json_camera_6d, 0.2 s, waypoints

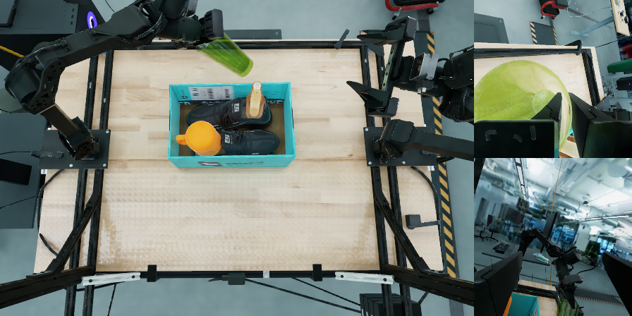R 221 -179 580, -96 -16 -24, 19 -98 -10, 79. L -49 -327 843, 73 -14 67, 69 7 -72, 7. Camera 981, 0 -22 -98
{"right": {"position": [0.221, -0.179, 0.580], "rotation": [0.224, 0.138, -0.965, 0.189, -0.977, -0.096], "gripper": 0.079}, "left": {"position": [-0.049, -0.327, 0.843], "rotation": [-0.053, -0.988, -0.145, 0.686, 0.070, -0.724], "gripper": 0.007}}

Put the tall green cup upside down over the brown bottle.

{"right": {"position": [0.216, -0.189, 0.580], "rotation": [0.187, 0.040, -0.982, 0.203, -0.979, -0.001], "gripper": 0.080}, "left": {"position": [-0.045, -0.324, 0.832], "rotation": [-0.145, -0.989, -0.037, 0.592, -0.057, -0.804], "gripper": 0.000}}
